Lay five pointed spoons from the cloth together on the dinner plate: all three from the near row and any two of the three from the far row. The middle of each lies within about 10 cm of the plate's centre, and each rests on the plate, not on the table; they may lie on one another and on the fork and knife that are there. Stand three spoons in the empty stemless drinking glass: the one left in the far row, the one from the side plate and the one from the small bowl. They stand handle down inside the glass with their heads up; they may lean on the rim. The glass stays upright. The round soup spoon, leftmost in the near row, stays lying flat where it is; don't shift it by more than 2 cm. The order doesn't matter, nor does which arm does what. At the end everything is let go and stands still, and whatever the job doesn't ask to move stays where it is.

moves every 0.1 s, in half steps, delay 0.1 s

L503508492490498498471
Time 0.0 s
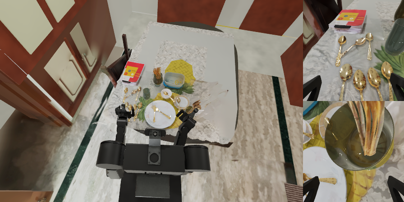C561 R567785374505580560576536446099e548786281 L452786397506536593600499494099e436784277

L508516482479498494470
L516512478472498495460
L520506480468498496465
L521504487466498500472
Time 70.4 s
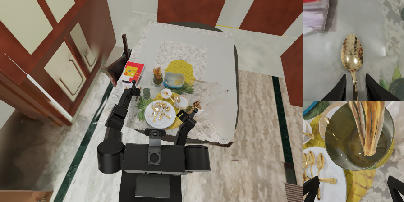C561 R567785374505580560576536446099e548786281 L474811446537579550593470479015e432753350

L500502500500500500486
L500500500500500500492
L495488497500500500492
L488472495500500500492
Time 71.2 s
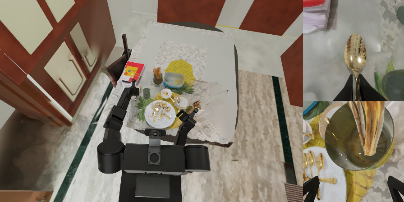C561 R567785374505580560576536446099e548786281 L473804443536581547593471479009e429754348

L494458502505498496492
L493480501
L492494499
L492496499
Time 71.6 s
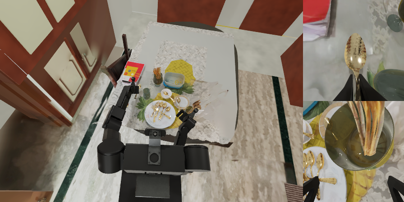C561 R567785374505580560576536446099e548786281 L473798444536579549593471478009e427754347

L492494499
L492494499
L490496501
L493496501
hold
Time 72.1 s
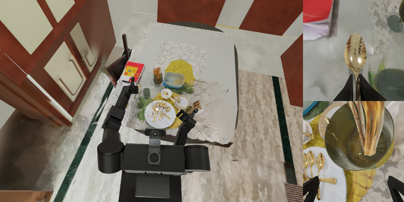C561 R567785374505580560576536446099e548786281 L472798444536579549593471479009e427754347

hold
hold
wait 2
L506470495508502501492
L511440491518502503492
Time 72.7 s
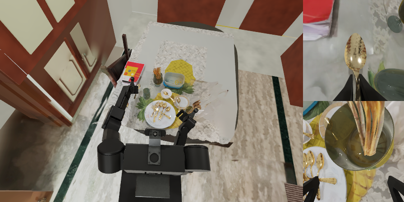C561 R567785374505580560576536446099e548786281 L472797443537579550593470479009e426755346

L529408478530506504492
L543390468532510504492
L556410457525512502493
L557436456520512501492
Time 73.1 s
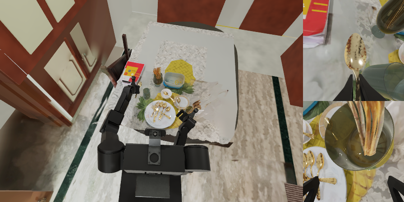C561 R567785374505580560576536446099e548786281 L476782438537571560593475472009e423758341

L554458453514512504492
L539480466508508503492
L545490464504510502492
L551498456501510502492
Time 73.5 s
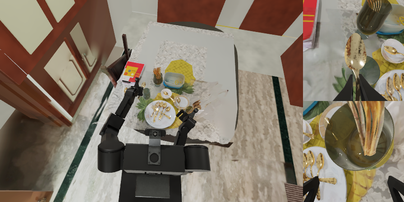C561 R567785374505580560576536446099e548786281 L484775431540567563591478466009e423762337

L565502444501512502493
L554502459500510500492
L558506460497512500493
L556512457496510501493
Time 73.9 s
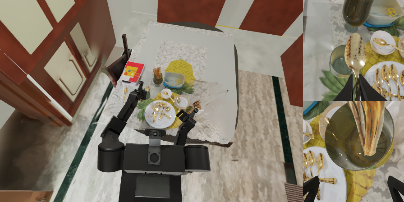C561 R567785374505580560576536446099e548786281 L491776423543568560589478461009e425765334

L568520447496512501493e535526483
L557518456496512501493
L554518461494510500492
L554520461493510501492
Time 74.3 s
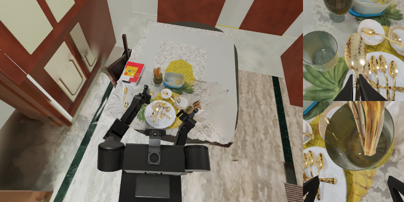C561 R567785374505580560576536446099e548786281 L500780414546571554587477457009e429768332

L564524452493512501492
L555522460494510500492
L551524461493510501493
L552524463493512504492
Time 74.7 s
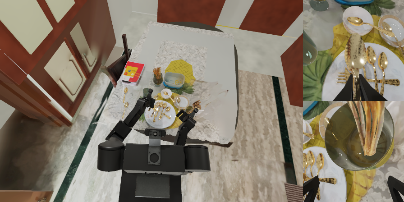C561 R567785374505580560576536446099e548786281 L509785406549574547584474453009e434770330

L566532454490514504492
L552528463491510502492
L549530465493510504493
L551534464491512505493
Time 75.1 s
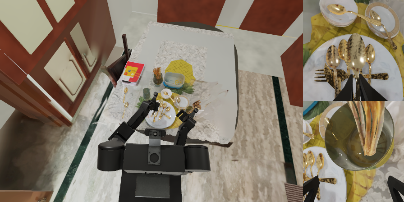C561 R567785374505580560576536446099e548786281 L518789399551577539581472448009e438772329

L564538455488514505493
L552530465491510505492
L552530468491512505493
L555534469491514508493
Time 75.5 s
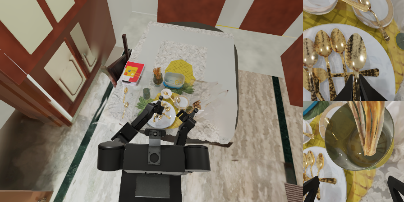C561 R567785374505580560576536446099e548786281 L526794393552580531578471445009e443773329

L561532466491516508492
L552532474494512505493
L537536484495508504493
L520538493498504504493
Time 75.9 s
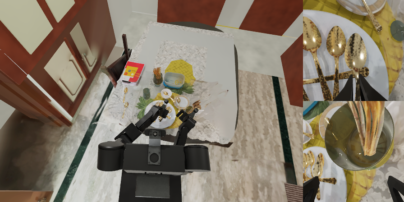C561 R567785374505580560576536446099e548786281 L535801387551583521574470440009e448773330

L513532497
L510518499498502501517
L510508499500502500517
L510500499501502502514
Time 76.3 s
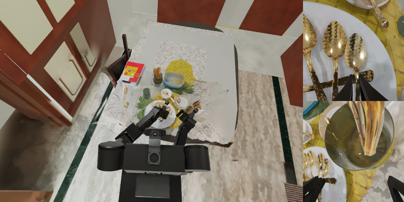C561 R567785374505580560576536446099e548786281 L536806387550584521574470440023e449773330

L509494498e499492514
L507482496e496490514
L505472496
L497456505
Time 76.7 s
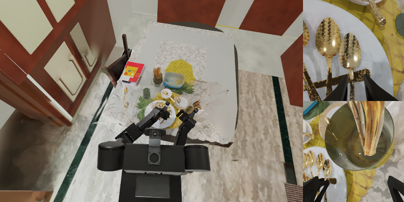C561 R567785374505580560576536446099e548786281 L536805385550585519574469440024e449772331

L497446508
L501444510506502498500
L502448509
L499468508
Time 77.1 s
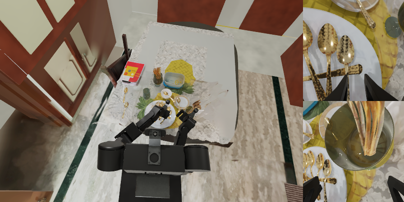C561 R567785374505580560576536446099e548786281 L536797384550584518573469439024e448772332

L501482510e494488518
L499492508e495490515
L498494510
L502494506
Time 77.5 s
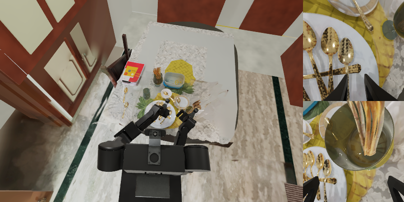C561 R567785374505580560576536446099e548786281 L535795385551584519574469440024e447771334

L504494505
L504494505
L503496503
hold
hold
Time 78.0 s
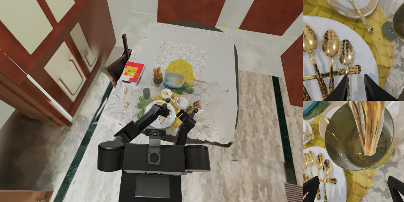C561 R567785374505580560576536446099e548786281 L536795385551584519573470439024e446770334

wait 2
L475498517501498504500
L448496532502496506500
L452496531504496505500
L447496533503494503512
L447492530503496503512
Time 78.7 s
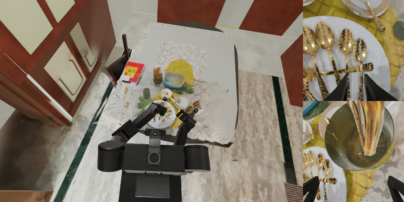C561 R567785374505580560576536446099e548786281 L528795390547585522575474440028e442768336

L433488542504494505507
L445492534503494503500e456478517
L450492530503494503510e461478516
L444490533504496507510
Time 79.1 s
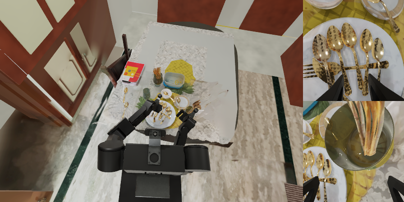C561 R567785374505580560576536446099e548786281 L519793396545586525578476442037e436766338

L432490538502494506506
L451492529501494504500
L448492532501492504509
L442492534501492504509
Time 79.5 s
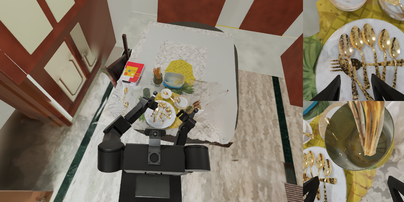C561 R567785374505580560576536446099e548786281 L510792402541587528580481443046e429762340

L426490543502490506505e454470514
L441494535501490504500e461472513
L442494534501492507500
L444498530500492506500
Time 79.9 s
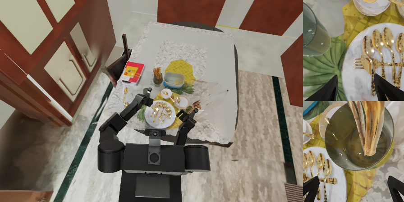C561 R567785374505580560576536446099e548786281 L498789409536587533584485447052e422757342

L433496539501490507500
L441498533500490506500
L442496534498490504500
L442494534498490504500
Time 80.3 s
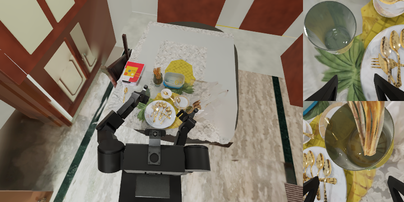C561 R567785374505580560576536446099e548786281 L489788414531588535586489450052e418754343

L424494544501486507500
L441494535501488504500
L444498533498488504500e478474511
L442500537498486504500e479472513
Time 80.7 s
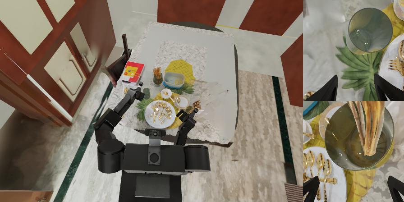C561 R567785374505580560576536446099e548786281 L480787421527589537589491456052e415750344

L423498548501484510500
L441502533500488506500
L447508530498488504500
L441508535497484505500
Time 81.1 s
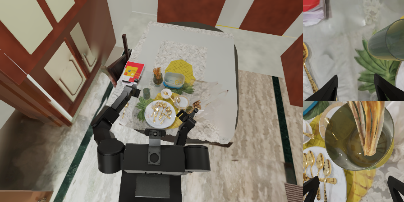C561 R567785374505580560576536446099e548786281 L470786427520590539592496462052e413746347

L426504549497480505500
L444500536498486504500
L442506537498484504500
L439514540497482503500
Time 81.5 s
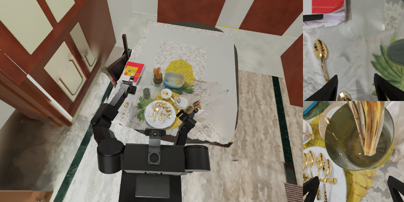C561 R567785374505580560576536446099e548786281 L460787435514591540596498471052e413742349

L433514548495480504500
L451508535497484503500
L467510529496486501500
L474516522497488500500
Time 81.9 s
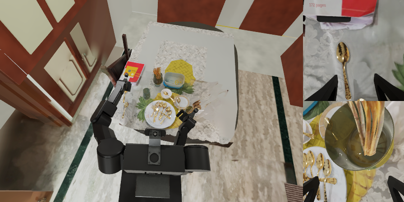C561 R567785374505580560576536446099e548786281 L449788442507591540598500482052e413739352

L474514525497490500500
L474510519498490501500
L482508513497492500500
L495512507
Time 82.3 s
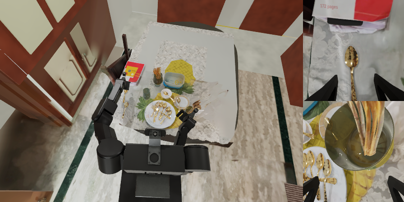C561 R567785374505580560576536446099e548786281 L444790446504592539599501487052e415737354

L501516504
L503518503
L504516505
L503518503
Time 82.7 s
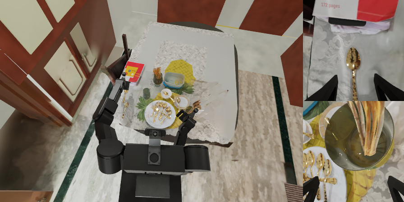C561 R567785374505580560576536446099e548786281 L444793447504592539599501487052e417737355

L503516503
L503510500
L503504500
L504502502
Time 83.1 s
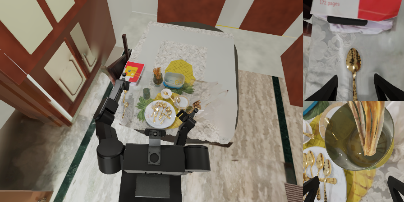C561 R567785374505580560576536446099e548786281 L444795447504592539599501488052e418737355

L506502500
L504502499
L506502500
L504502499
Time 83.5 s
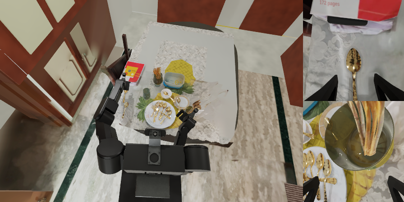C561 R567785374505580560576536446099e548786281 L444795448504592539599501488052e418737355

hold
hold
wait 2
L497528505
L495550510
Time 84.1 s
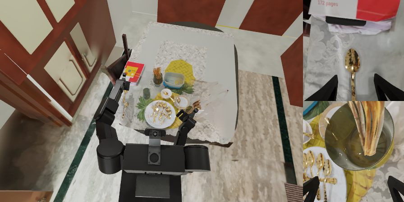C561 R567785374505580560576536446099e548786281 L445795448505592540599500487052e419738356

L491562505496496501500
L490550504497496503500
L488536505
L490520504
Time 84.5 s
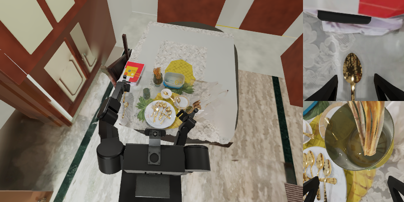C561 R567785374505580560576536446099e548786281 L444805450506592540599499488052e424738358

L493518504
L495516504
L497518503
L497518503
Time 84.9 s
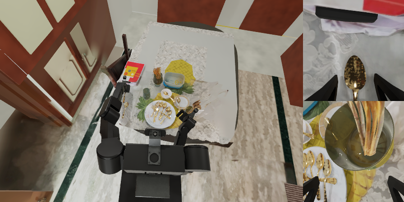C561 R567785374505580560576536446099e548786281 L444809451505592540599499488052e427736360

L494516502
L496514501
L494514502
L496510501
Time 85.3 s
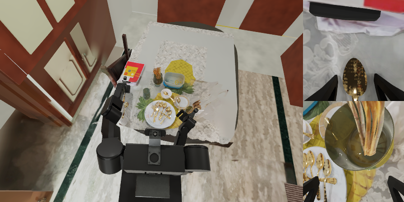C561 R567785374505580560576536446099e548786281 L444812451506592540599499488052e430735362

L494504500
L493504498
L493504498
L495502497
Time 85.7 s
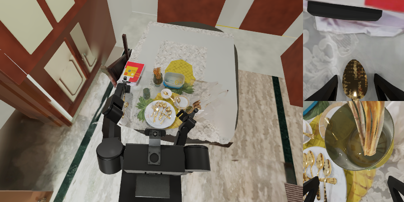C561 R567785374505580560576536446099e548786281 L444812451505592539599499489052e432734362

L496502498
hold
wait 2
L499502498498498501460
L500502500500498500460
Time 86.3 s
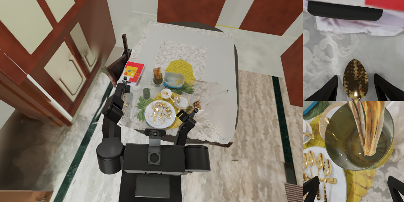C561 R567785374505580560576536446099e548786281 L444812451504592539599500488045e432734363

L499504498500500500462
L500504500500500500469
L495488497500500500469
L495474491497500500469
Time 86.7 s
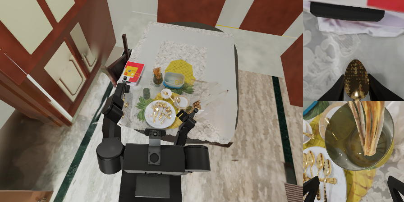C561 R567785374505580560576536446099e548786281 L443812451503592539599501489033e431734362

L502452496
L500438500506502498490
L508434506507502496490
L514438507506502495490
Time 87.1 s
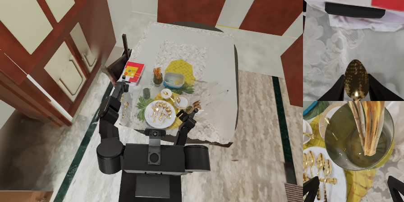C561 R567785374505580560576536446099e548786281 L441803449501593537599503490033e424736359

L512462505506502495490
L505482503505502496490
hold
hold
